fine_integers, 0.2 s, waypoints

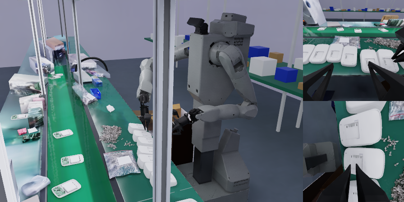R 515 51 69, 3 35 -94, 99 -11 -1, 13. L 451 256 139, 93 1 -36, 1 -100 -1, 89. Camera 1057 1634 883, -32 -88 -34, -94 34 0
51547,5129,6917,-21436,-19118,-3768,1296,45099,25555,13893,-25810,-90,-17691,8927

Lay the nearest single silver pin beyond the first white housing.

55053,5974,8917,-21063,-19747,-3701,1938,45095,25555,14101,-25804,-90,-17700,8927
